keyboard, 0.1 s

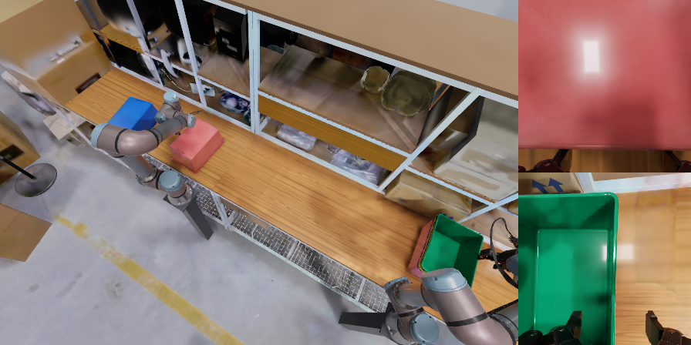R 1064 1233 200, -5 100 7, 83 8 -55, 68. L -506 1358 1070, 0 100 0, -55 0 -83, 88. Camera 1479, 0 88 48, 100 0 0

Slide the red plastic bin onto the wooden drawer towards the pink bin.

L> d4 s3
